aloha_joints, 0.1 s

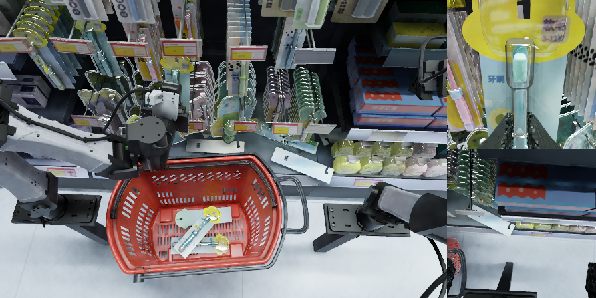R joints -22 62 93 -93 -10 -21, 188 -441 736, 48 0 -88, 2 -100 2, 94. L joints -76 91 37 49 -69 0, 236 94 630, 99 -13 -4, -14 -99 -7, 13. Camera -206 -25 1222, 45 0 -90, 3 -100 2
[-1.334, 1.596, 0.651, 0.859, -1.212, -0.003, 0.14, -0.390, 1.087, 1.619, -1.623, -0.177, -0.374, 1.00]

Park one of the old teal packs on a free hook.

[-1.328, 1.595, 0.702, 0.842, -1.208, -0.012, 0.00, -0.390, 1.087, 1.619, -1.623, -0.177, -0.374, 1.00]
